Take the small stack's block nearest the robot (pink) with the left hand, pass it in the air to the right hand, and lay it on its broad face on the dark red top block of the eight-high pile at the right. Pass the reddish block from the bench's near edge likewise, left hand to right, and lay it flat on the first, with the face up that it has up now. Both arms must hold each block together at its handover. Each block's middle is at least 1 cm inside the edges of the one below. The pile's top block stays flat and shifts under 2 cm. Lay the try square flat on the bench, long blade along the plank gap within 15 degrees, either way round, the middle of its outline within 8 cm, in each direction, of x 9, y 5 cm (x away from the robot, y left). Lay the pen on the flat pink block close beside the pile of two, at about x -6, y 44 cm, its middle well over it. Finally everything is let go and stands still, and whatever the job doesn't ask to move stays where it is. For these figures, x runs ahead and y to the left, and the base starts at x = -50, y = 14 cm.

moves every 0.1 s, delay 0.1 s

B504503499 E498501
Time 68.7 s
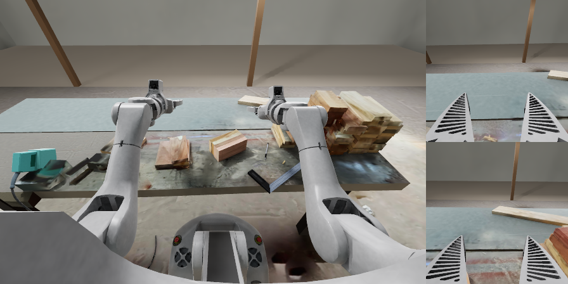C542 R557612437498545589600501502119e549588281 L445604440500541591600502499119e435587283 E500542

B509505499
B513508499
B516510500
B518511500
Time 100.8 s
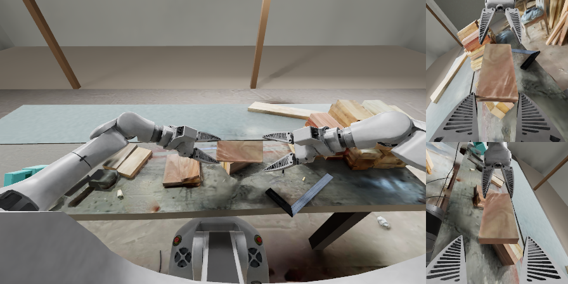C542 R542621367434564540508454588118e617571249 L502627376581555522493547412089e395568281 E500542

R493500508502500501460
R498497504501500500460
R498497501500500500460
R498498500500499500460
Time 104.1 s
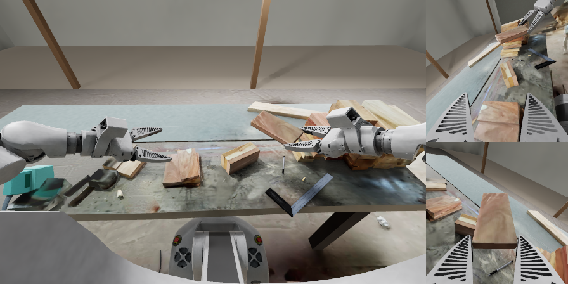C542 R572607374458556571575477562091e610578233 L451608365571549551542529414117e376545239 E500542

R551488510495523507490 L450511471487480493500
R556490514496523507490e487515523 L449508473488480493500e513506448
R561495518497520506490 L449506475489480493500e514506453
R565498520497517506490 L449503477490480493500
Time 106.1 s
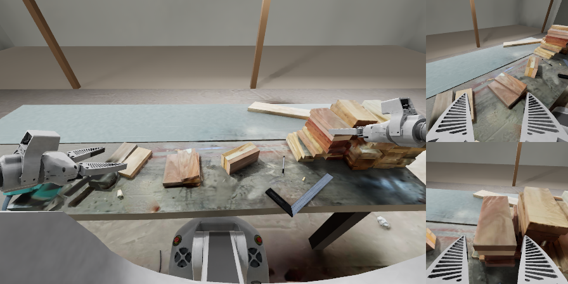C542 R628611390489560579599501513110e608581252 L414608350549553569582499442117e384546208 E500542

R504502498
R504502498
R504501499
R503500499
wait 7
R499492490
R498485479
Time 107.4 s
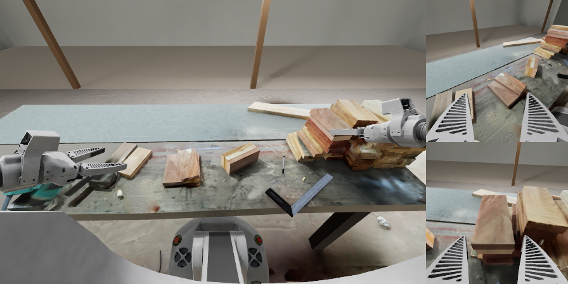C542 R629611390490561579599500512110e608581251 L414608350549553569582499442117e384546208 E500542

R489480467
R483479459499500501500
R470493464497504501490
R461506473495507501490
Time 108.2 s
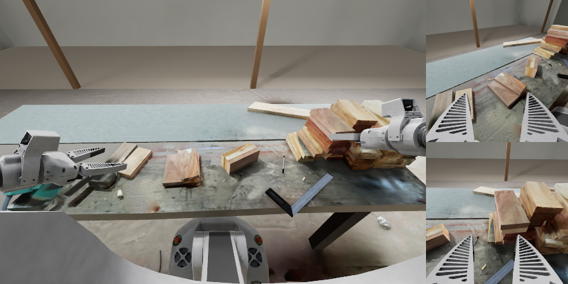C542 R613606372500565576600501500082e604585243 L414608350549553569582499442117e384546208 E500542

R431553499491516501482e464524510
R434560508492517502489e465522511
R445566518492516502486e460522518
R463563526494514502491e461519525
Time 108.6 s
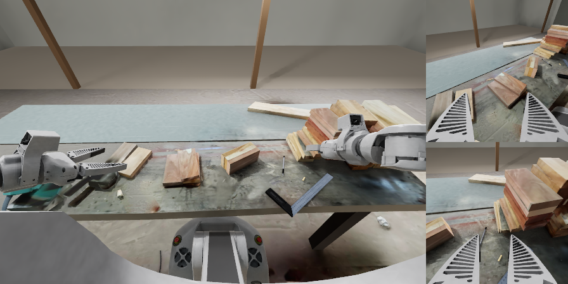C542 R594625373511572569599499485057e594591246 L414608350549553569582499442117e384546208 E500542

R479547534498510502486e469512526
R485544534498508502491e472507526
R486536527498506502492
R487525522499505502500
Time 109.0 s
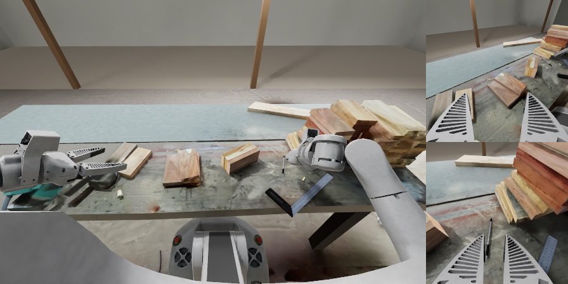C542 R585648384519576562596498472039e581596255 L414608350549553569582499442117e384546208 E500542

R493511513501503502500
R496501507e489502503
R499499502e491502501
R496501499
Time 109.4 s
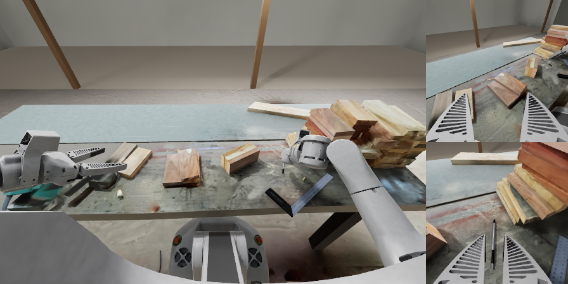C542 R583652388521576562595500468036e576597258 L414608350549553569582499442117e384546208 E500542

R498500500
hold
hold
R500507504
R501515507500501500500
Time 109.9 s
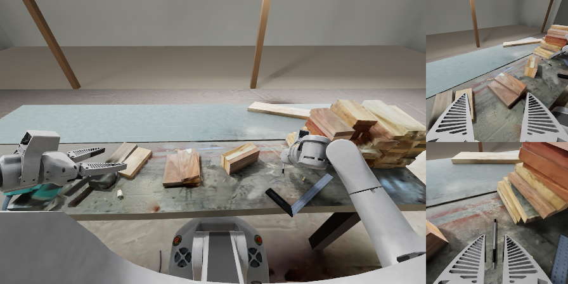C542 R583653388520576561595500468036e575597259 L414608350549553569582499442117e384546208 E500542

R502523512500502500495e487501507
R503528515500503500495e484501509
R498525510
R497517506
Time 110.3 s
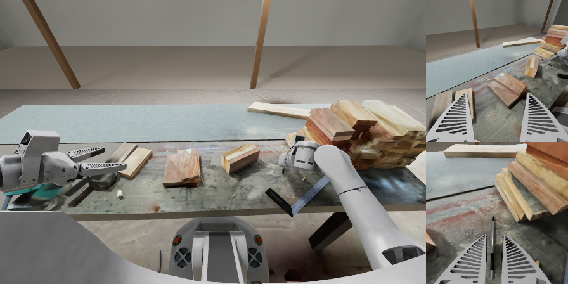C542 R585663392522577560594499466031e572598261 L414608350549553569582499442117e384546208 E500542

R499508503
R499503502e491501499
R499502502e490502499
R496505500
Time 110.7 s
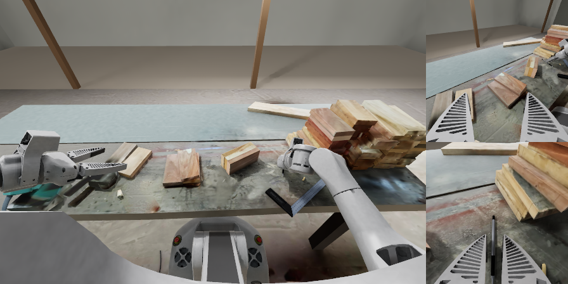C542 R585666394523576561594499466031e570598261 L414608350549553569582499442117e384546208 E500542

R498504499500500501470
R499501499500500501470
R500500499500500500490
R499500500500500500495
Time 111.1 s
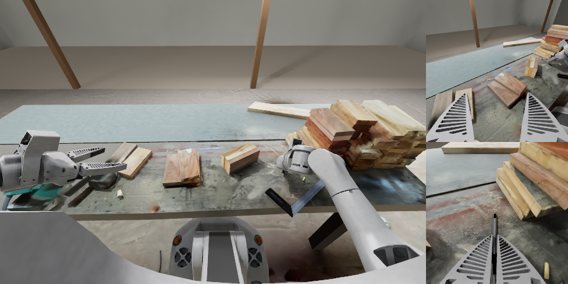C542 R584668393522576561594500466006e569598261 L414608350549553569582499442117e384546208 E500542

R499500500500500500495
R499500500500500500495
R498491498
R497482497
R495470496
R494462494e481501503
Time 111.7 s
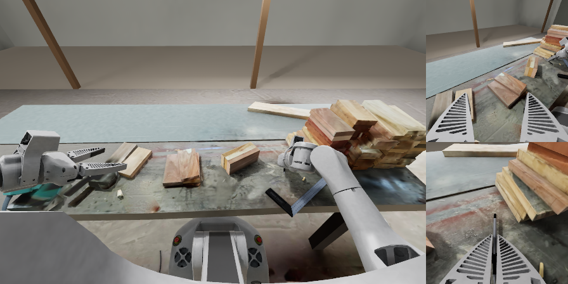C542 R585662393523576560594499466006e568598262 L414608350549553569582499442117e384546208 E500542

R494467495e478501504
R492475496
R496485500
R496494502
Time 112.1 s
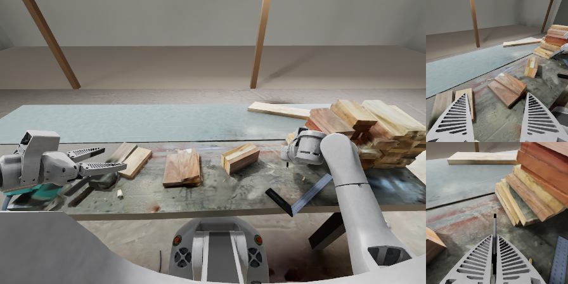C542 R584651390523577560594499466006e562598263 L414608350549553569582499442117e384546208 E500542

R497498501
R498498501
R498498501
R498498501
R498498501
R498498501
hold
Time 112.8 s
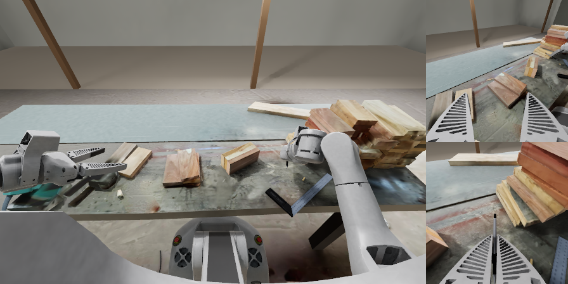C542 R583650391522577560594499466006e562598263 L414608350549553569582499442117e384546208 E500542

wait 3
R487493497500497500495
R474486494500494500495
R454481491500490500495
R440480488500487500495
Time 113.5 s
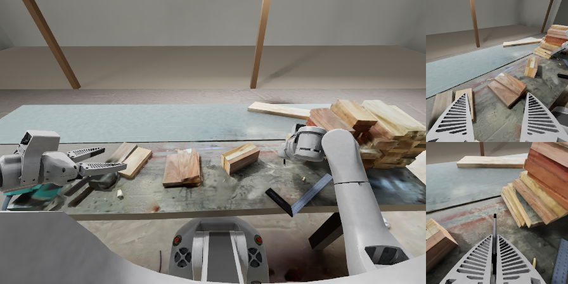C542 R576646390519576562596500471006e560598263 L414608350549553569582499442117e384546208 E500542

R433484490500486501495
R433490491500487501495e479499497
R432495494500488500495e481499497
R434498496500488500495
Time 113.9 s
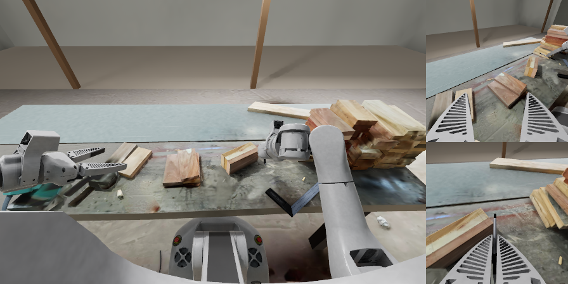C542 R549640386506576564599500490006e552598262 L414608350549553569582499442117e384546208 E500542

R436499498500489500495
R436500498500489499495
R434500499500489500495
R436499500500489500495e478494505
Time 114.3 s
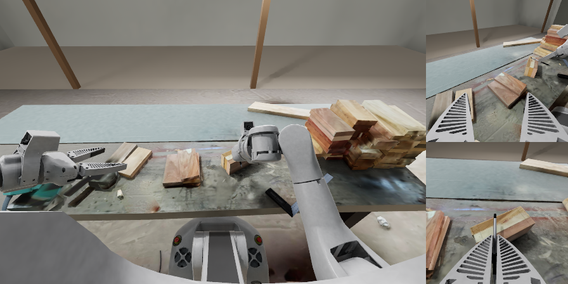C542 R521640384495577564600500508006e546597262 L414608350549553569582499442117e384546208 E500542

R434499500500489500495e476492505
R430499497500488501495
R432501498500489501495
R435502501501490500495
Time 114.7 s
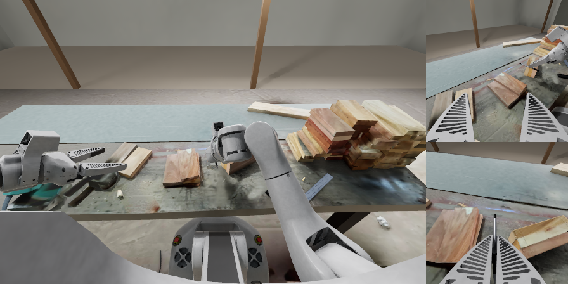C542 R493640383484577562597501524006e538594266 L414608350549553569582499442117e384546208 E500542

R435507503501491500495
R436511505501491500495e483488515
R439519507501493500495e482487516
R438524506500494500495
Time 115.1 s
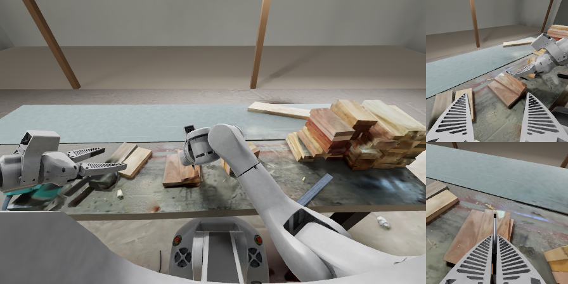C542 R466645383476577560593500537006e533590271 L414608350549553569582499442117e384546208 E500542

R447529508500496500495
R453530509501497500495
R473525507
R490518505
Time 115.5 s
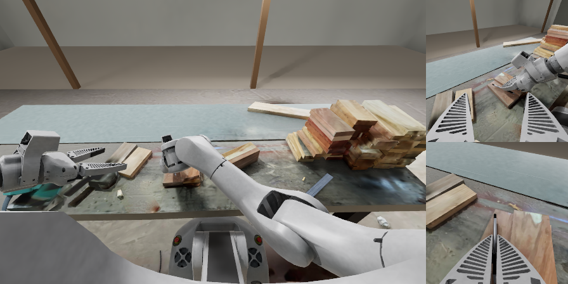C542 R446657384472577557590501543006e526584277 L414608350549553569582499442117e384546208 E500542

R498511503e506500506
R499506502e508502506
R504502506501500500515
R503501503501500500515
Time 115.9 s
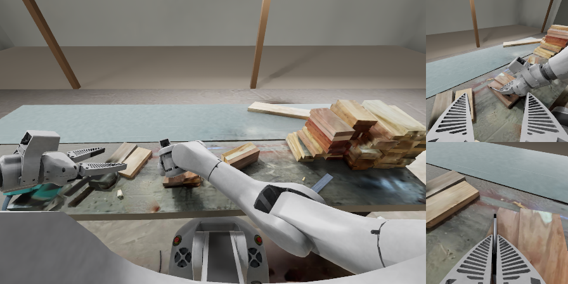C542 R444661385472577558590501543007e526583279 L414608350549553569582499442117e384546208 E500542

R500501500501500500513
hold
hold
hold
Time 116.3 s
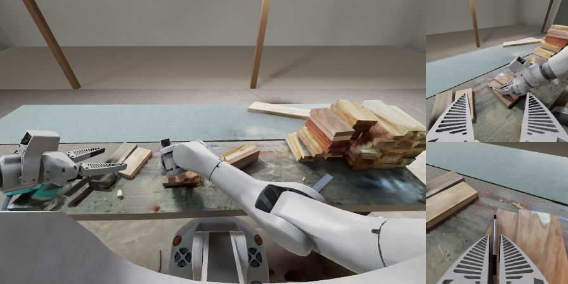C542 R444661385472576558590500543019e526583279 L414608350549553569582499442117e384546208 E500542

hold
hold
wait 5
R501486496
R502473491
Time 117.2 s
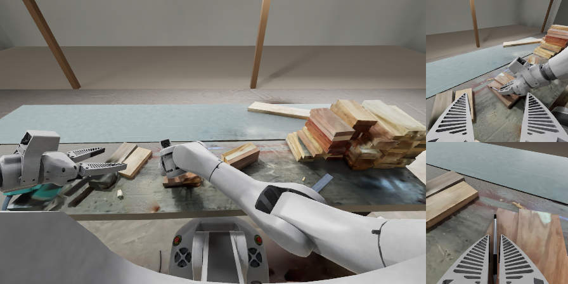C542 R444660385472576559590500543019e527584279 L414608350549553569582499442117e384546208 E500542

R510465483
R520464478499498501500
R538477476500497501509
R552490476500497500509
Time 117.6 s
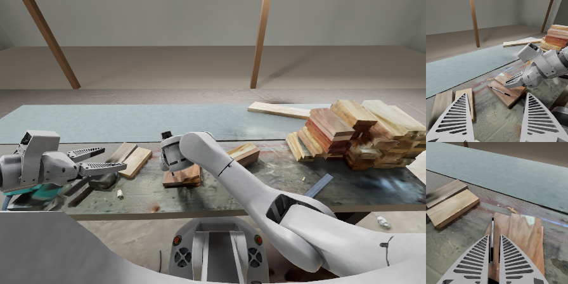C542 R450646380471575559590500544021e532588274 L414608350549553569582499442117e384546208 E500542

R562499475500497500511
R563499475500497500508
R564500474500497500510
R562500473500496500507
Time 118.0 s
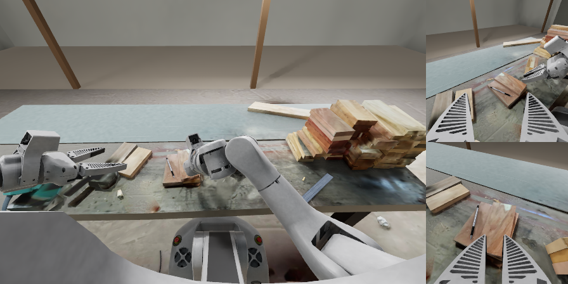C542 R474643371468574559588501547034e550596265 L414608350549553569582499442117e384546208 E500542

R563500473500496499510
R563500474500496499508
R562500473500496500510
R563500473501497500507e585477474
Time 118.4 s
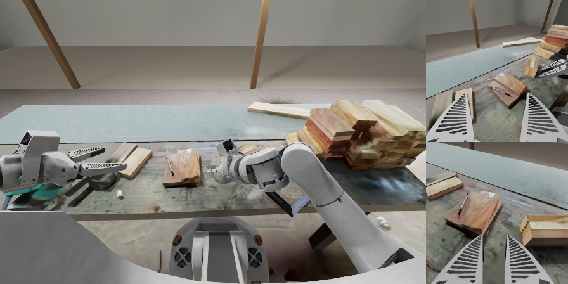C542 R500642363465574558586501551046e574597255 L414608350549553569582499442117e384546208 E500542

R562502472500497499509e587464469
R565504474500496498506
R562507472500496499506
R561512468500497499500
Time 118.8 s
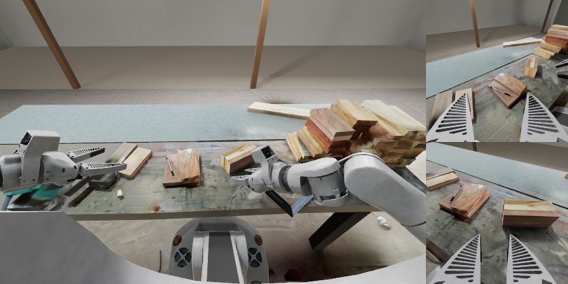C542 R525640355462572559584500554055e605583243 L414608350549553569582499442117e384546208 E500542

R558518464498496500500
R556523460497496500500
R556527459497497500500e505466447
R555529458496498500500e495477450
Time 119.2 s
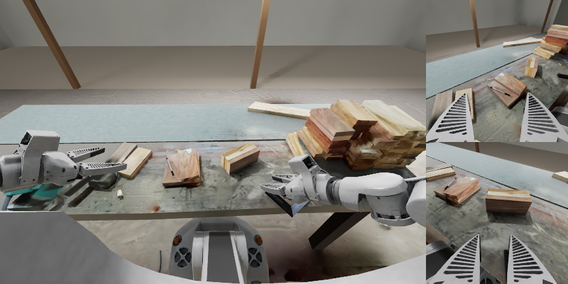C542 R550642347460570559582498558057e619563224 L414608350549553569582499442117e384546208 E500542

R547523467497500501500
R536517476
R519508487
R506503495
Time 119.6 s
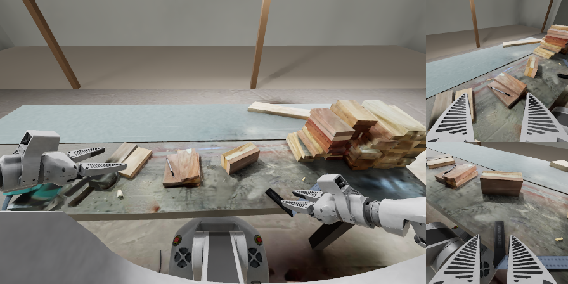C542 R567650336459571557581500559057e618557211 L414608350549553569582499442117e384546208 E500542

hold
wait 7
R500507505500499500500
R499515510
R498525516
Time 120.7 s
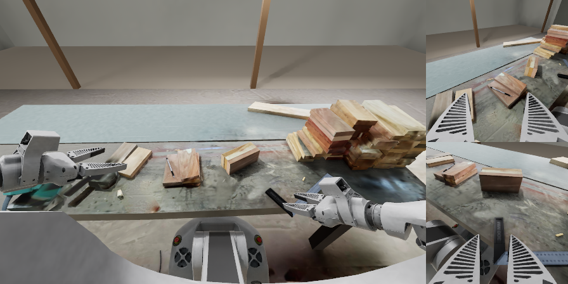C542 R567653336458572556581501559057e618557211 L414608350549553569582499442117e384546208 E500542

R499530521
R502522519
R504512516
R502508508
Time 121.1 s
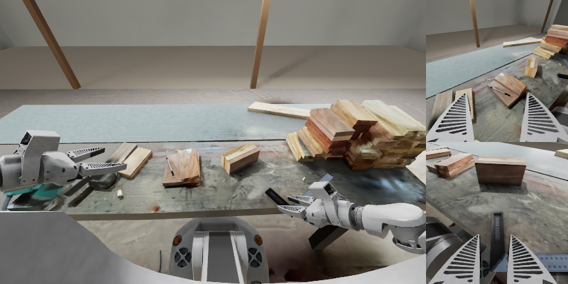C542 R567664340458572555580501560057e618563218 L414608350549553569582499442117e384546208 E500542

R501505504
R499503502500500500460
R499501501500500500460
R500500500500500500463
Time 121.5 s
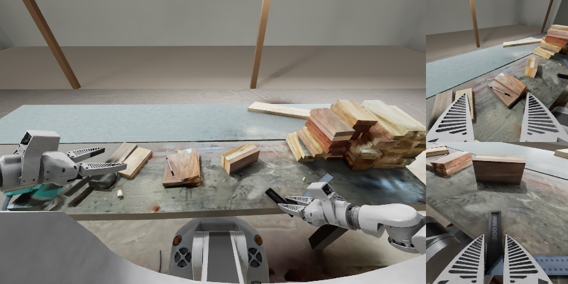C542 R567666341458572556580500560034e617564219 L414608350549553569582499442117e384546208 E500542

R500501499500500500473
R500501499500500500473
R499501499500500500473
R499492499
R499483499
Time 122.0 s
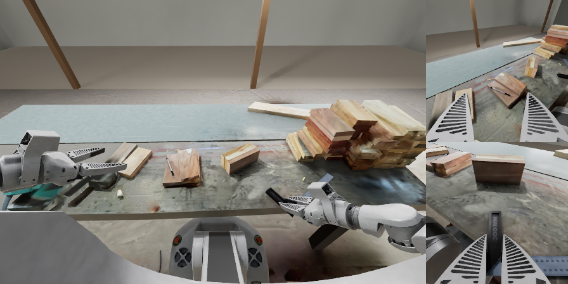C542 R567665342458571556580500559029e617564219 L414608350549553569582499442117e384546208 E500542

R498471497
R497465494
R496472492e500492490
R495482490e498497491
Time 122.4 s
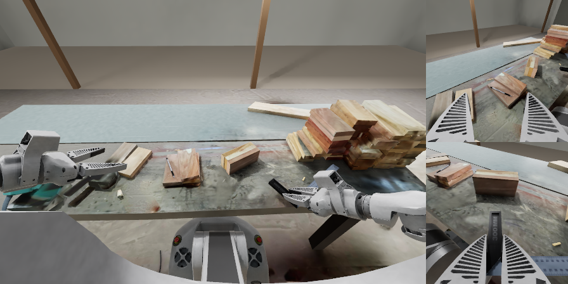C542 R568652344459571557580499559029e619560217 L414608350549553569582499442117e384546208 E500542

R497492494
R497499495
R498501496
R498501497
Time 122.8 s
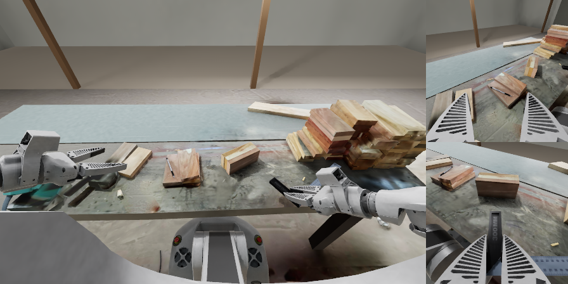C542 R567649342459571557580499560029e619559215 L414608350549553569582499442117e384546208 E500542

R498500498
R498500498
R498501498
R498500498
R498500498
R498500498
R498500498
R498500498
R499501499
R499500499
hold
R486497503
R473493507500502500490
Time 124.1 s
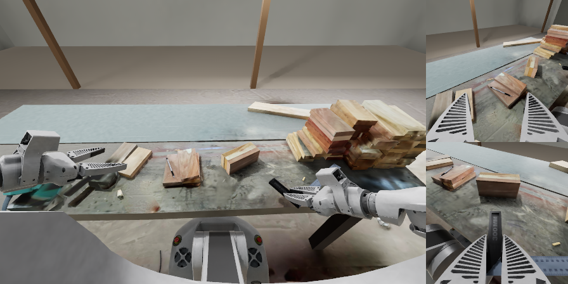C542 R566649341458572556580500559029e619560216 L414608350549553569582499442117e384546208 E500542

R455486514501503500490
R444481519501504500490
R440477524502504500490
R441473528503504499490e473549542
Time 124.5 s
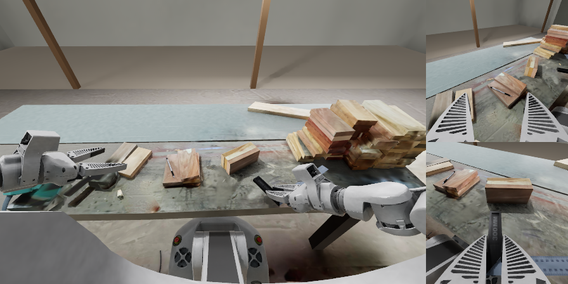C542 R547647344461573556584502554029e616567224 L414608350549553569582499442117e384546208 E500542

R441471532504504499490e458558546
R439468535504505500490
R448472548504507501490
R455476559504508501490
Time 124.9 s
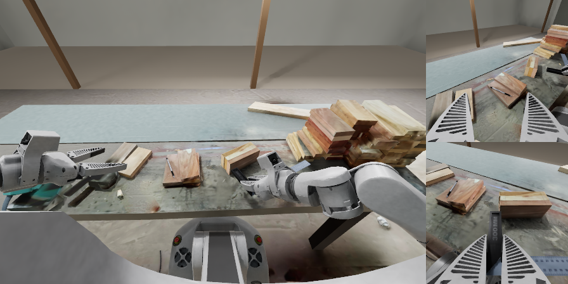C542 R524641352467574559588500548029e600587241 L414608350549553569582499442117e384546208 E500542

R470485567503509501490e449519561
R477490569502509502490e460506559
R487492574502511501490
R485493572502511500490
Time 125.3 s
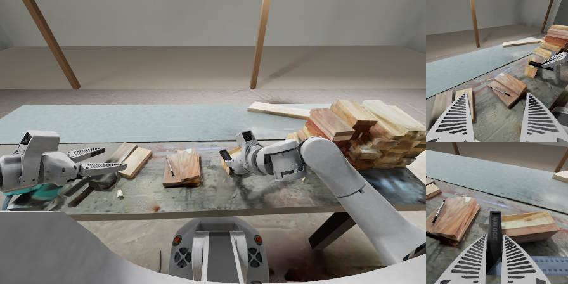C542 R513638376474573564593500537029e579595262 L414608350549553569582499442117e384546208 E500542

R485493571502511500490
R485493570501510501490
R486493570501510501490
R485492570502510500490
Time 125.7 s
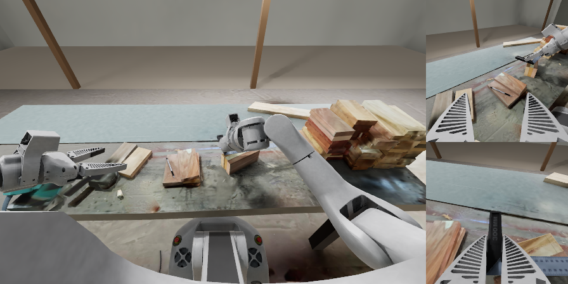C542 R508639402484573567597501523029e562591281 L414608350549553569582499442117e384546208 E500542

R484494567502510500490
R485497564502509500490e454464539
R489512547502506500490e463472525
R489527529501504501490
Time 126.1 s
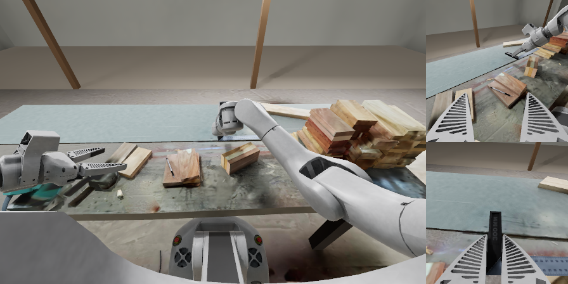C542 R504642427493572569600500510029e547581296 L414608350549553569582499442117e384546208 E500542

R496544514
R500551508
R502541504
R502525503
